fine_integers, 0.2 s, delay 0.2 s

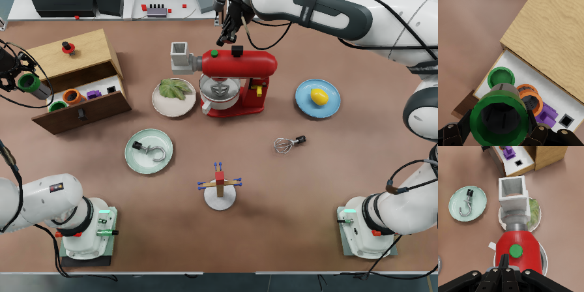R 505 19 391, -4 45 -89, 100 -6 -7, 0. L 458 727 243, 5 -3 -100, 82 -57 6, 71. Camera -106 22 1058, 36 1 -93, 0 -100 -1
50548,1932,39064,-20081,-18632,-4057,0,45783,72690,24261,27401,14309,382,7077

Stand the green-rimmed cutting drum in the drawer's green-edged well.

51728,2676,36619,-20187,-19465,-4445,0,46210,73837,17340,27875,14648,31,3042
